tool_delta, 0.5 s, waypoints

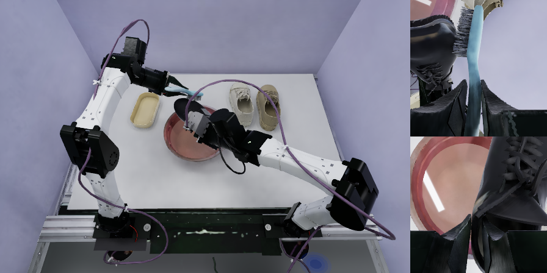R -3 674 401, -62 55 55, 42 -36 83, 11. L -75 573 519, 74 63 23, 33 -64 70, 17. Camera 849, 0 86 50, 100 0 0

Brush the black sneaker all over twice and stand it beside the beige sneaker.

R501511497497500479489 L432482538509488531483
